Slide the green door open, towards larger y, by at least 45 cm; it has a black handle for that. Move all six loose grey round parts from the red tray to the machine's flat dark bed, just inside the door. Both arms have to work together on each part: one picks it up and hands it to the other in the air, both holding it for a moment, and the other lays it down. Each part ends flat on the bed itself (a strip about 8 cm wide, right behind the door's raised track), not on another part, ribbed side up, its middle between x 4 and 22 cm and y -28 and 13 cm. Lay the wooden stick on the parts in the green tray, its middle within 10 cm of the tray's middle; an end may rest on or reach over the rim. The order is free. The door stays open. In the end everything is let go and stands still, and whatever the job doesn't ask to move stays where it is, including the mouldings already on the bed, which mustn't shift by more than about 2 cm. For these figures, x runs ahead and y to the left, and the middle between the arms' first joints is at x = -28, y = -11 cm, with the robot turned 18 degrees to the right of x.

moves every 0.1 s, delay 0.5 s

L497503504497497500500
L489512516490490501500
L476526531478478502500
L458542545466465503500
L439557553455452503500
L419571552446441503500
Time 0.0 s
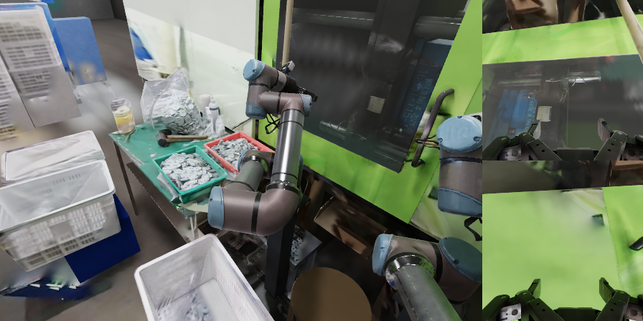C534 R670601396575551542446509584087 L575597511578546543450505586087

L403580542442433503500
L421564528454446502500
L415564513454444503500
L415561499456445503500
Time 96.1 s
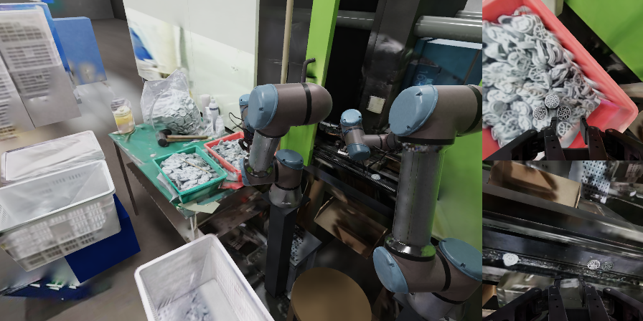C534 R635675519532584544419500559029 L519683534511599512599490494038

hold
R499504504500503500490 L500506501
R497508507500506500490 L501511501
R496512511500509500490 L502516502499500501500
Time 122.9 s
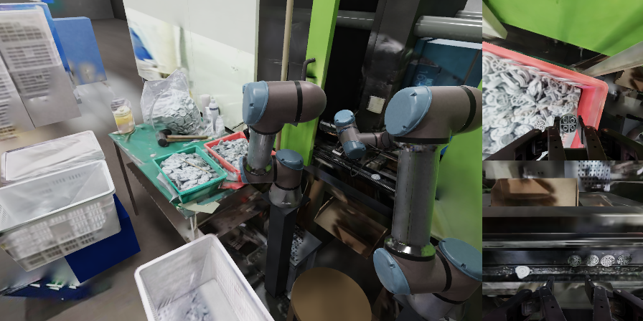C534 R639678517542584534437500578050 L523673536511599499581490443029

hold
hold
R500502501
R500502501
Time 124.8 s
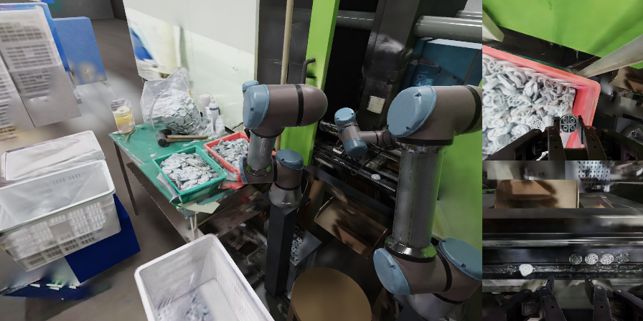C534 R638675515542584534437500578049 L525671534514599499580488442029

L555429430498508478490
L554430426498508478490
L549436427499507480490
L542446435499506483490
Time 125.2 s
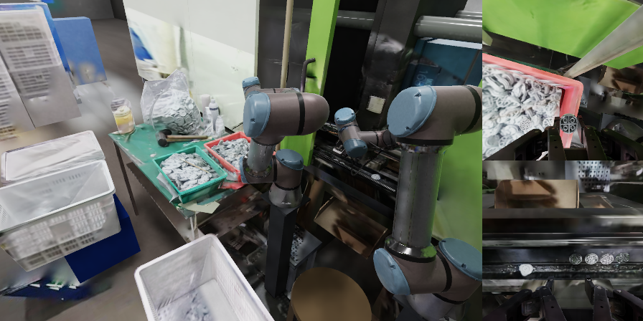C534 R638675515542584534437500578049 L531664529522598497577481439029

L531460449499504487490
L521474465500503491490
L512484479500501495490
L506492489500501497490
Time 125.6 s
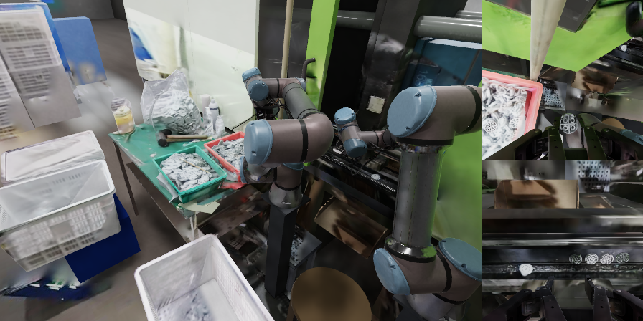C534 R638675515542584534437500578049 L542649515536593493569468435029

L503495494
L502497497
L501498499
hold
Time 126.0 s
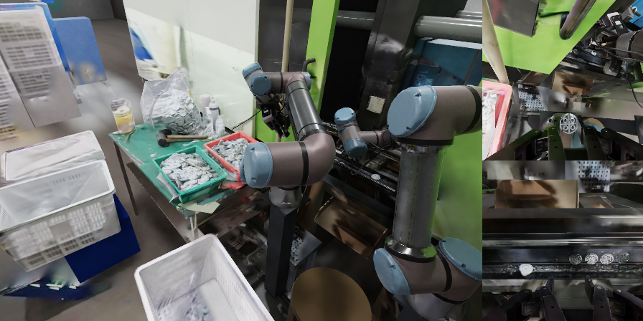C534 R638675515542584534437500578049 L552637500548587490561459432029

hold
hold
hold
hold
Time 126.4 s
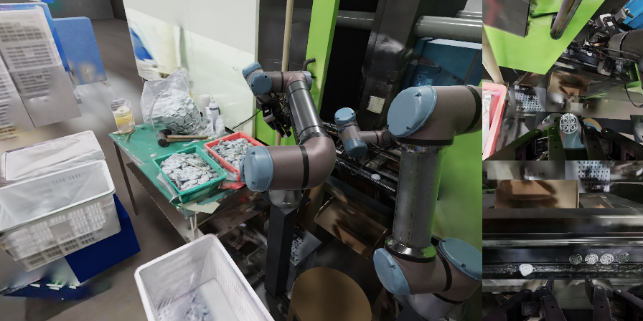C534 R638675515542584534437500578049 L553635498550586490560458432029

R498499500500499500500
R493498501500495500500
R484495501499490500500
R473491501499483501500
R461487501498476501500
R449483501498469501500
R439478500499463501500
R429474498500457500500
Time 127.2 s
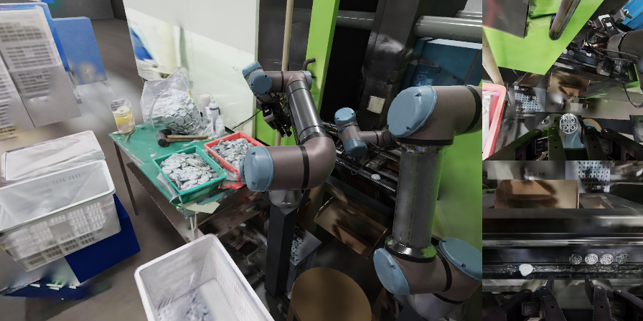C534 R638675515542584534436500577049 L553635498550586490560457432029

R421469495501452499500
R415465491503448498500
R411461487505445496500
R408457483508444495500
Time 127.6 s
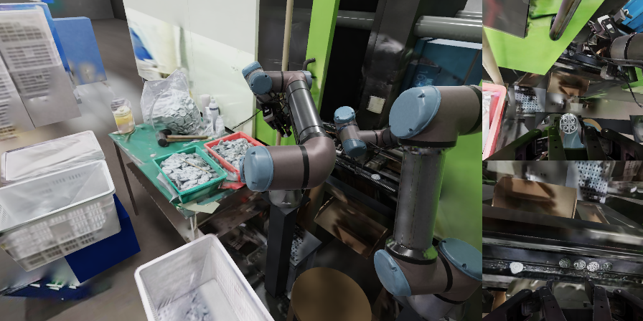C534 R629672516534585540423501564049 L553635498550586490560457432029

R407455478510443494500
R408453474512443493500
R411452470514444493500
R415452467516446492500
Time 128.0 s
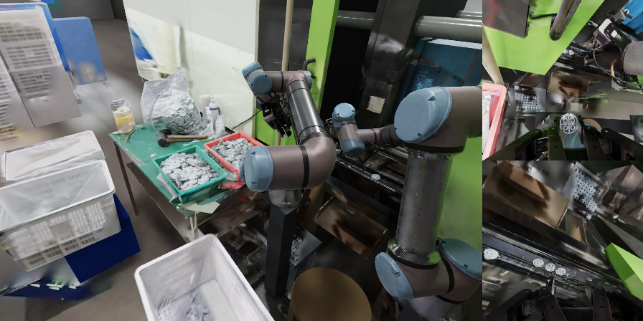C534 R611665515517585550405501531049 L553635498550586490560458432029

R421453465517450492500
R429456464518454492500
R437460465517459493500
R447465468515465494500
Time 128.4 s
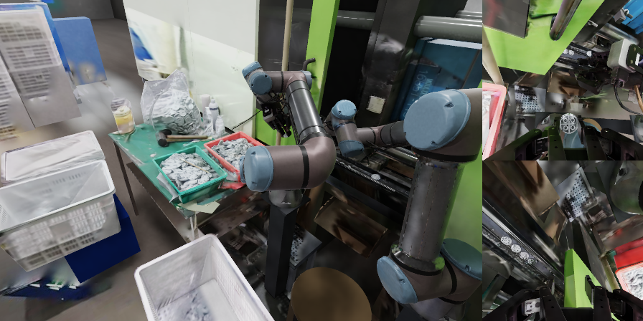C534 R590655510495581559401505485049 L553635498550586490560457432029

R458471473513472495500
R470479480510480497500
R481486487507487498500
R489492492504493499500
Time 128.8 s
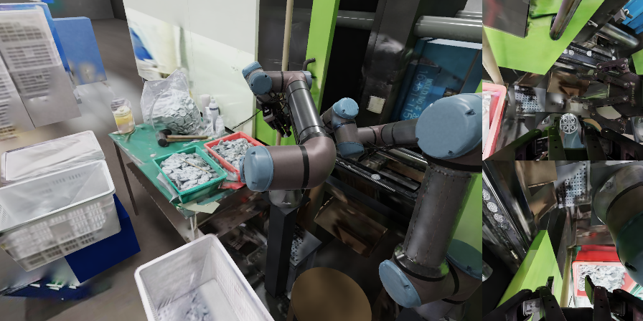C534 R570644503473574562417515446049 L553635498550586490560457432029

R494496496502496499500
R497498498
R498499499
hold
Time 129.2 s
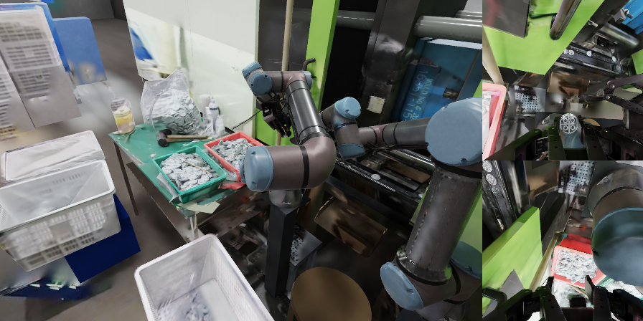C534 R559637496461568562433525430049 L553635498550586490560457432029

hold
hold
hold
hold
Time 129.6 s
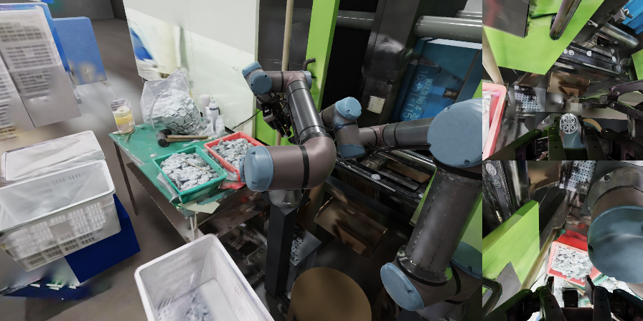C534 R558636495459567562437528428049 L553635498550586490560457432029

R497500503
R493501507
R490501509500500500494
R488503512500500500494
R486503513500500500491
R486504513500500500491
R489503510500501500495
R491503509
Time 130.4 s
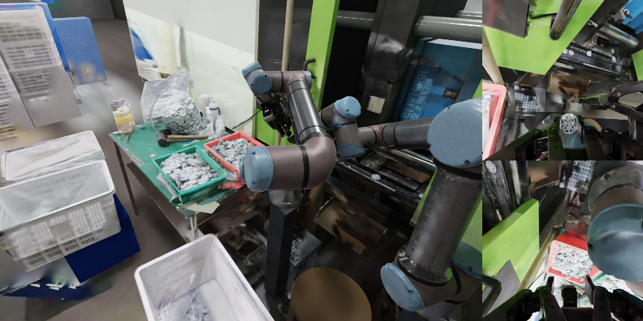C534 R557635495458567562438528427049 L553635498550586490560457432029

R492503508
R494502506
R495502505
R497502504
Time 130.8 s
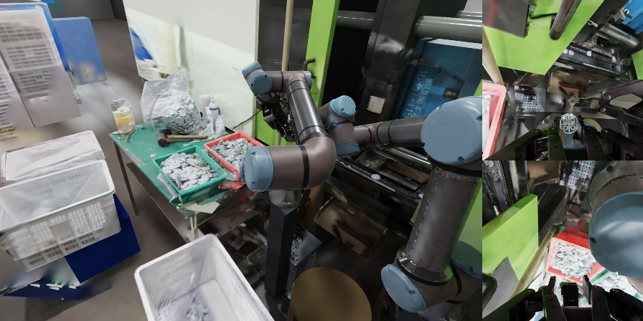C534 R553635498458567561438528427042 L553635498550586490560457432029

R498502503
R499502502500500500478
R499502501500500500478
R500501501500500500478
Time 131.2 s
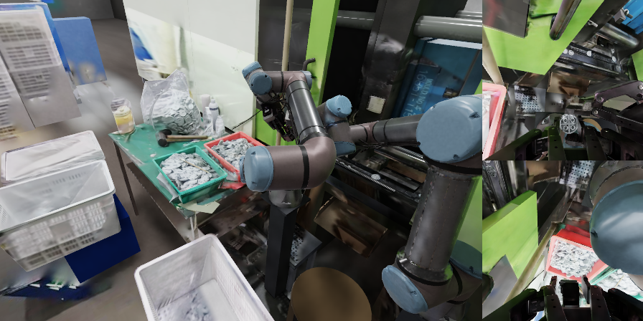C534 R551636499459567562437528427040 L553635498550586490560457432029

hold
R500501500499500500489
R500501499499500500489
R500501499499500500489
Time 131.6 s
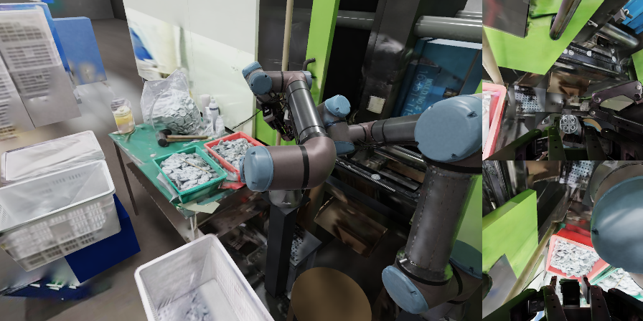C534 R551636500459567562437528427040 L553635498550586490560457432029

hold
hold
hold
L500500499500500500514
L500500499500500500509
